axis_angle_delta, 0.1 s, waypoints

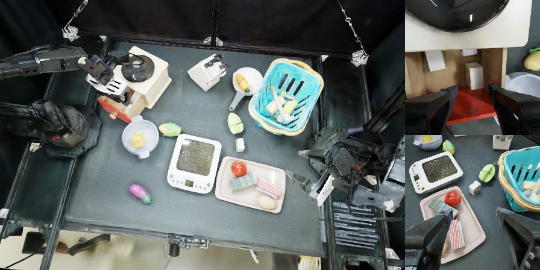R -92 -258 192, 49 71 -50, 82 -57 -1, 60. L 94 287 96, -2 -26 -96, -42 -87 24, 38. Camera -299 -10 877, 36 2 -93, 9 -100 2

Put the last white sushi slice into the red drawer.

right position: 0.1 0.1 0.0; rotation: 0.39 0.40 0.83 0.1; gripper: 6.1
left position: -1.1 -3.8 2.3; rotation: 0.42 0.12 0.90 5.3; gripper: 5.0
